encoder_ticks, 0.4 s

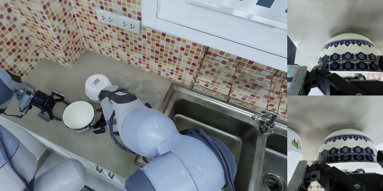R joints 47 33 8 -112 96 149 -134, 342 362 78, -14 77 -62, -98 -18 0, 88. L joints 64 26 -6 -122 -30 102 156, 314 509 75, 13 -78 -62, 98 18 -1, 88. Camera 65 -30 962, 48 22 -85, 42 -91 0
2579,2419,2143,775,3143,3738,529,88,2777,2338,1980,659,1705,3209,3827,88

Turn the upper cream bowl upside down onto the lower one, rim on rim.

2578,2423,2144,780,3147,3738,524,88,2781,2342,1979,668,1703,3206,3830,88
